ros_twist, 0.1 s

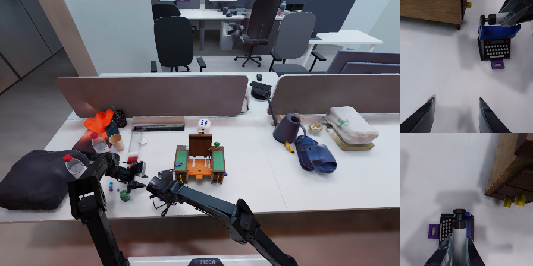R 318 160 72, 51 13 -85, 23 -97 -1, 14. L 374 291 68, 6 -71 -70, -99 -10 3, 49. Camera -57 29 865, 69 -2 -72, -2 -100 1

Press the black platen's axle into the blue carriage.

right_twist: {linear: {x: -0.003, y: 0.001, z: -0.003}, angular: {x: 0.00, y: 0.00, z: 0.00}}
right_gripper: {position: 0.000}
left_twist: {linear: {x: 0.000, y: 0.000, z: 0.000}, angular: {x: 0.00, y: 0.00, z: 0.00}}
left_gripper: {position: 0.049}
